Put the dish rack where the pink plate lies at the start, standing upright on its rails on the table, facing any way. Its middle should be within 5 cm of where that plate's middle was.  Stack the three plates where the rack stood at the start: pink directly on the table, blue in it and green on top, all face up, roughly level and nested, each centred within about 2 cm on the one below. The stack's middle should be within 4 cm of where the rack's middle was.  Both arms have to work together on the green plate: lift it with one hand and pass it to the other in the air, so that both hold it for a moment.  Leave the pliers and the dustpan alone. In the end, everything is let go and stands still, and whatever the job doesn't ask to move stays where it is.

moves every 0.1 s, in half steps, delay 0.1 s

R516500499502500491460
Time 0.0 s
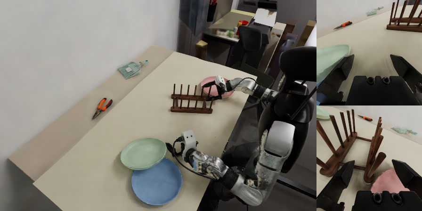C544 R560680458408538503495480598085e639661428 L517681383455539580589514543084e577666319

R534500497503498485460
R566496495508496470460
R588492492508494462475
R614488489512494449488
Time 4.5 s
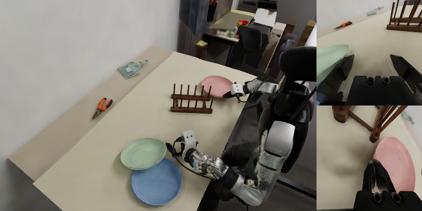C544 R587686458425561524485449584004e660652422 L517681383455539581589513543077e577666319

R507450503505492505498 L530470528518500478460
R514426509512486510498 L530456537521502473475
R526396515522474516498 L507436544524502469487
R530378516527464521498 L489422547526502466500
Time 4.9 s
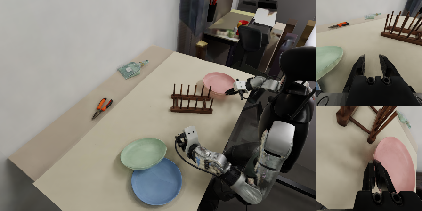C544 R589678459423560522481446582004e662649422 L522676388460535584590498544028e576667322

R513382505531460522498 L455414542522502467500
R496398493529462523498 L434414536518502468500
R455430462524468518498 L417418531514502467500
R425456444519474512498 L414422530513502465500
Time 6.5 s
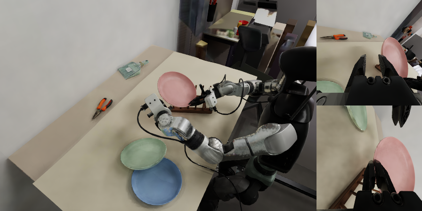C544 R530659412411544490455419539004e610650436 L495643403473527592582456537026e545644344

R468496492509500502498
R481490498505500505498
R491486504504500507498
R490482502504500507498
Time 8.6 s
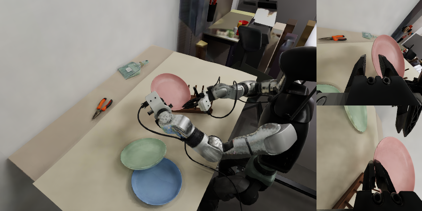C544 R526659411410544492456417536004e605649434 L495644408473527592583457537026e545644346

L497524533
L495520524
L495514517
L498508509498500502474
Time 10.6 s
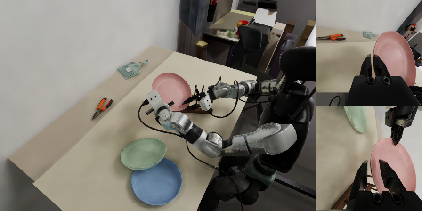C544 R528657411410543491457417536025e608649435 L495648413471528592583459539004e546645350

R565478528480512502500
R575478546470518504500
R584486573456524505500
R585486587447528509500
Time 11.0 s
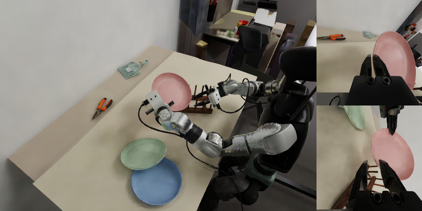C544 R539656417410543495461423551025e617652436 L495648413471528592583459539004e546645350

R586484601443532510500
R585480605443532512500
R587490605443532510500
R586496603443532510500
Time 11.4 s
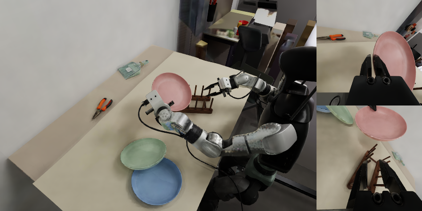C544 R555657435408539500477446581025e636658432 L495648413471528592583459539004e546645350

R579516596444532503500
R572536583442532498500
R557556560445528493500
R547566541451524488500
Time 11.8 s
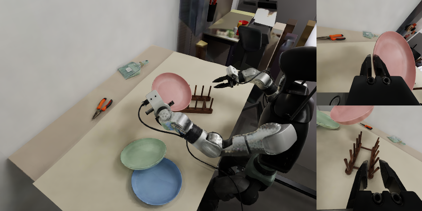C544 R570661454408539509501479598025e643661426 L495648413471528592583459539004e546645350

R533562522461516488500
R523552512471510488500
R512534500482504493500
R507520493491500496500
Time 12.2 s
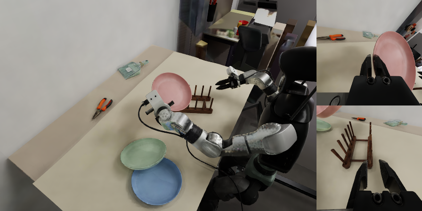C544 R575670458412546510510497599025e644662424 L495648413471528592583459538004e546645350

R502510489
R500506490
R500506490
R500506490
R500506492
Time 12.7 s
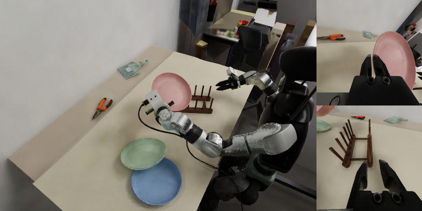C544 R575670458412546510510498599025e644662424 L495648413471528592583459538004e546645350

R499504494
R499502496
hold
hold
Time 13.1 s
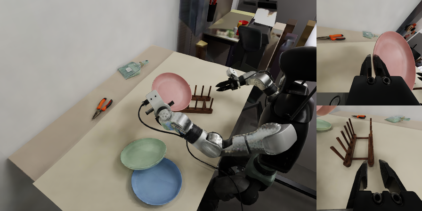C544 R575671457412547509509499600025e644662424 L495648413471528592583459538004e546645350

hold
R492504500
R485508499
R474514503500500500500
R464518505500500500500
R458524506
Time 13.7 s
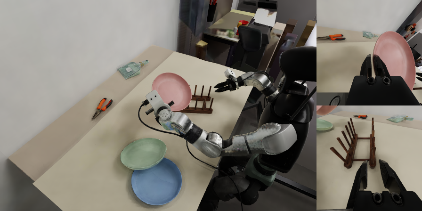C544 R572672456412547507507499600025e643662424 L495648413471528592583459538004e546645350

R456528505500500498500
R460524504
R466520505
R476514503
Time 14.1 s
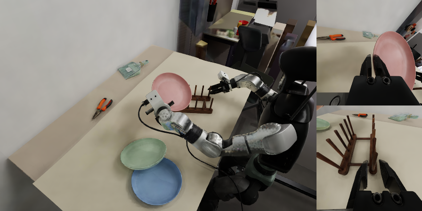C544 R564677457412547506507500600025e637663425 L495648413471528592583459538004e546645350

R480508504
R488504502502500500475
R492500502502500500475
R494498501502500502488
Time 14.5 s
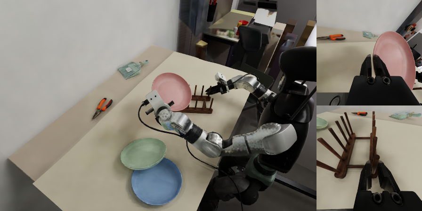C544 R563678457412548506507500600010e636663426 L495648413471528592583459538004e546645350

R494496501500500502494
R496496501500500502494
R496498501500500500494
R496490501
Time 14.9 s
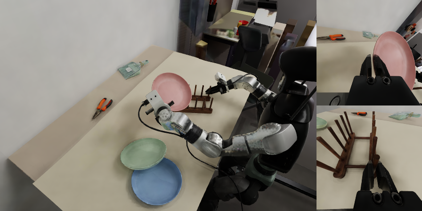C544 R562678457412548506507500600007e635663426 L495648413471528592583459538004e546645350

R496482501
R498472500
R500464502
R498462500
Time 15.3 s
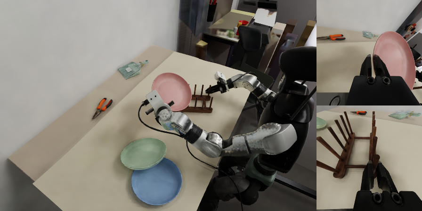C544 R563676458414550507508500600007e635662427 L495648413471528592583459538004e546645350

R498462498
R498472498
R498480498
R496484501
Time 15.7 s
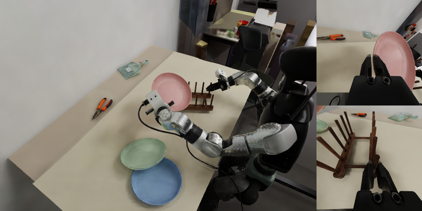C544 R563673458414550507508500600007e634662428 L495648413471528592583459538004e546645350

R496486501
R496486501
R496488501
R498490500
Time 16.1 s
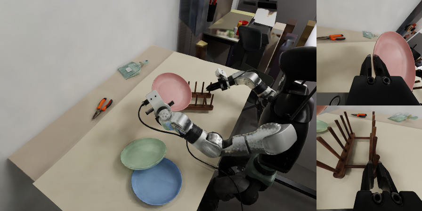C544 R562672458413549507508500600007e634662428 L495648413471528592583459538004e546645350

R498492500
R498494500
hold
hold
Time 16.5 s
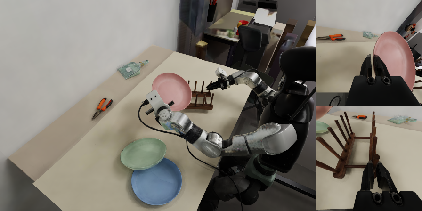C544 R562671458413548507507499600007e635661428 L495648413471528592583459538004e546645350

hold
R516502509500504502494 L500502498497504495497
R532502516500508502494 L502506498492506489497
R564502534500518500494 L513522505484508481497
R587500544500524500494 L525536511479506478497
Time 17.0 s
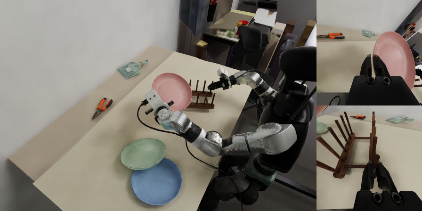C544 R567672460413548510512500599007e638662426 L495648413475532591581456538004e545643351

R612500557500532502494 L542560528472506475497
R625498564500536502494 L556576544469506476497
R630498565502542502494 L571590559467506478497
R629500563500544502494 L572598561468504484497
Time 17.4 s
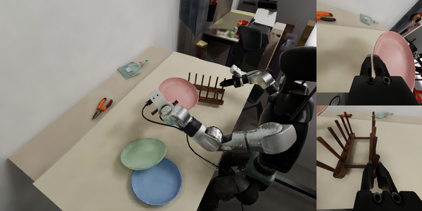C544 R585672469416548526529499596007e647661422 L504658419484547587577450541004e546643355

R610508551500540502494 L567596558471502488497
R592516540500534500494 L562596553471500488497
R560528524498522498494 L552590544476502491497
R540532518499516496494 L537580531478500494497
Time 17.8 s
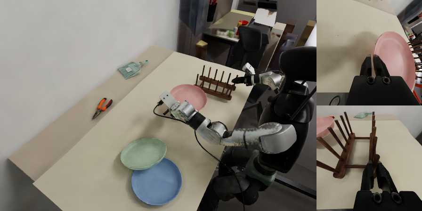C544 R603674477423546545550500587007e652662416 L519677431494563578572449547004e552646364

R524532509499508496494 L518558519486500501497
R517530503499506496494 L508546511492500502497
R512522500 L499530504
R510518498 L498520502
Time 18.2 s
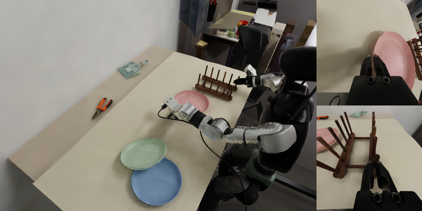C544 R605676478424545547552499585007e652662415 L521685433494567574571451551004e554646368

R510514500497502495515 L500508502499502504517
R510514498497502495515 L500506502496502503517
R510516498497502495511 L502504500495502503512
R510516498495502495500 L502508498
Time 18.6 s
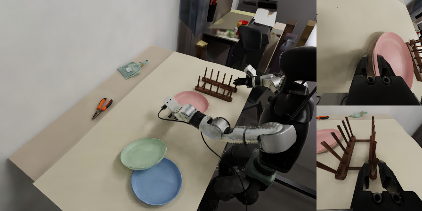C544 R605676478424545547552498585020e652662414 L521686434494567574571450550019e554645368

R510514498495502495500 L502504498
R508510498 L502506498
R506506499 L500504498
L500504498
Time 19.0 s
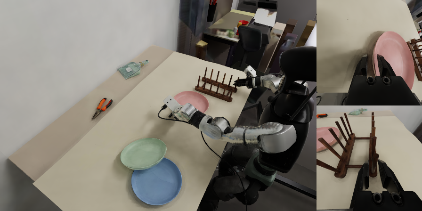C544 R606678478425547547553500585020e653662414 L521687434494567574572452550019e554645368

hold
hold
hold
R507496496 L497488496
R514490491 L496482491
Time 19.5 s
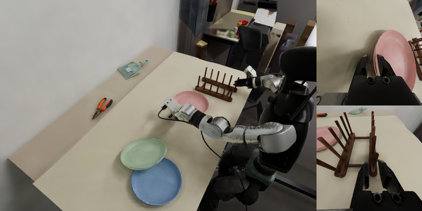C544 R606678478426548547553500585020e653662414 L521687433494568573572452551019e554645368

R527478482502498502500 L488470474
R536466474505496503500 L484466460502498500500
R539454461511490506506 L469458439504494499507
R539444451518482509506 L458456427504492501507
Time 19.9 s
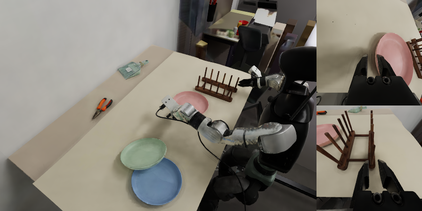C544 R613675474426548546552498585023e657660410 L517681427491568573572454552022e552647363

R517436443529470510500 L447458411507490503500
R495436438535462509500 L441466402507490503500
R455440432538454506500 L436472395507488503500
R430448429539452502500 L433474393509488502500
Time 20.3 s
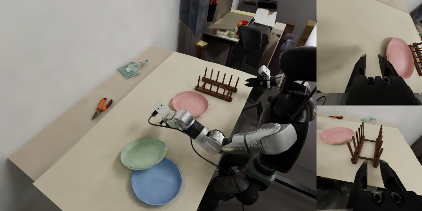C544 R614667465417539540537486592025e661659404 L506676411483567573570456556025e548648354

R397458427538450498500 L435476393509488502500
R383468426538450494500 L426476389507484505500
R373472426537448492500 L433482391507484503500
R373474426537448492500 L427482382505480503500
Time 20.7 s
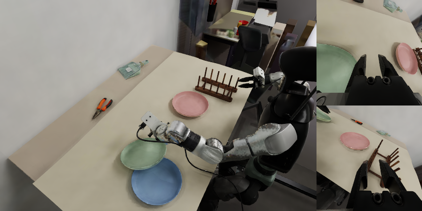C544 R594658452408533518504461592025e658659408 L492670389473563573566456562025e544643341

R375478426535450493500 L439484380501474506500
R376480425535450491500 L442486369495466507500
R376482425533450489500 L458484364493458507500
R377486427533452489500 L466484362489452508500
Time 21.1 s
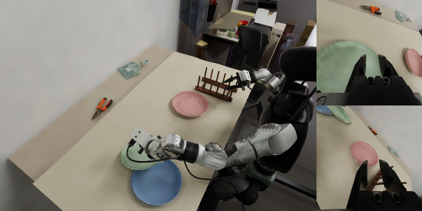C544 R571652440407536496474441577025e648658424 L481667367458564565555462574025e544639333

R379490427530452488500 L475482368489450508500
R379496429530454488500 L483478389491456508500
R391496439528460488500 L488482413495466505500
R405504444526464487500 L490484431497474505500
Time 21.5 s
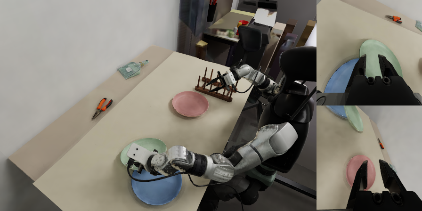C544 R549648427412542478453429552025e630652438 L477666347440566546535470589025e547641326

R430504459518474488500 L495492458498484502500
R447502472515480493500 L499498476500490500500
R471500488507490496500 L501498485
R484494493504496499500 L502502487
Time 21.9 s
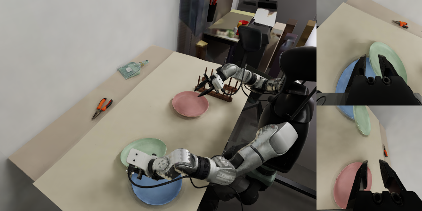C544 R539649421419550470442428538025e618647440 L477665343437566541530472591025e547641325

R493490497 L502502489
R494486499 L502502489
R493482497501498506500 L502500491
R493482497501498506500 L501500496
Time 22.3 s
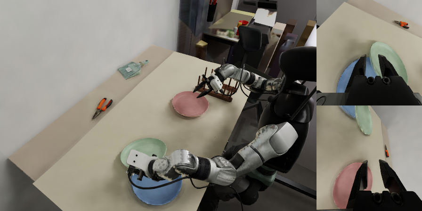C544 R539650421419551470441429538025e616647440 L477665342437566541529471591025e547641324

R494486499
R496490503
R498494502
hold
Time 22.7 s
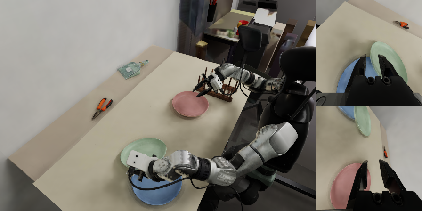C544 R538648421418549470442428538025e616646440 L477665342437566541529471591025e548641324

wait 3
L496508503
L491516506498500500500
L486530511
L481542516496500501500
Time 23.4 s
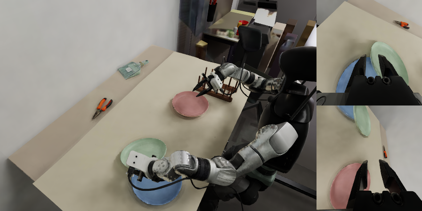C544 R538648421418549470443427538025e616646440 L476667343437566542529470591025e547642325

L480542514
L480542514
L486530509
L489522508
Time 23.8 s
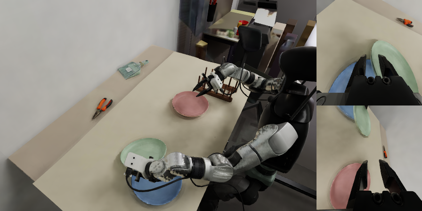C544 R538648421418549470443427538025e616646440 L473674345436566541528471591025e547642328

L495512505496502501474
L497504505496502501474
L499502504498502500487
L497500505
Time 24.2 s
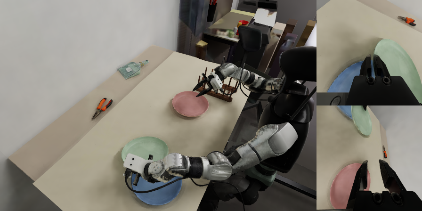C544 R538648421418549470443427538025e616646440 L473676345437566540529472592005e546642329

L497500505
L499498504
L499490504
L499480504
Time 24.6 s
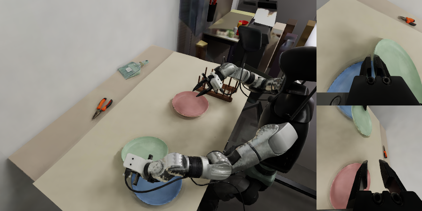C544 R538648421418549470443427538025e616646440 L473675346437566540529472592005e546642329

L504470520505506505496
L505458536510510510496
L510452569522520518496
L516450599531528522496
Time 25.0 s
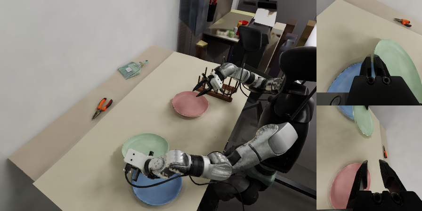C544 R538648421418549470443427538025e616646440 L473670351436562546535470589005e547644330

L523450620536530525496
L525444632539530529496
L535448640534528526496
L539446633529522523496
